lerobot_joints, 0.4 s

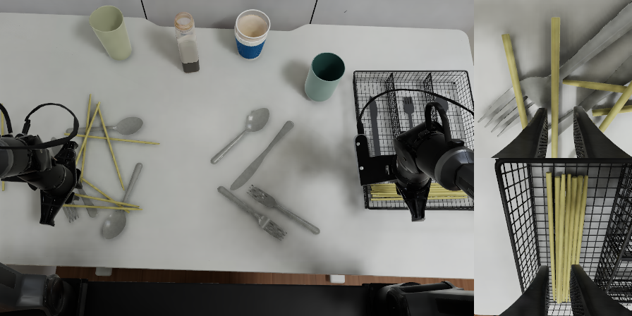R joints 6 89 -36 -27 46 -66, 219 -345 84, 0 -31 -95, 100 1 0, 14. L joints 7 100 -29 -7 22 -70, 211 321 21, 1 -3 -100, 99 -14 1, 17. Camera -1 -1 845, 33 -1 -94, 1 -100 2
{"right_j1.pos": 6.3, "right_j2.pos": 88.8, "right_j3.pos": -36.1, "right_j4.pos": -26.7, "right_j5.pos": 46.1, "right_j6.pos": -66.0, "right_grip.pos": 14, "left_j1.pos": 7.2, "left_j2.pos": 100.4, "left_j3.pos": -29.0, "left_j4.pos": -6.7, "left_j5.pos": 21.8, "left_j6.pos": -69.6, "left_grip.pos": 18}

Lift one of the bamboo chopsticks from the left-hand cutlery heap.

{"right_j1.pos": 6.3, "right_j2.pos": 88.8, "right_j3.pos": -36.1, "right_j4.pos": -26.7, "right_j5.pos": 46.1, "right_j6.pos": -66.0, "right_grip.pos": 14, "left_j1.pos": 6.7, "left_j2.pos": 100.5, "left_j3.pos": -28.3, "left_j4.pos": -7.0, "left_j5.pos": 21.7, "left_j6.pos": -68.4, "left_grip.pos": 17}
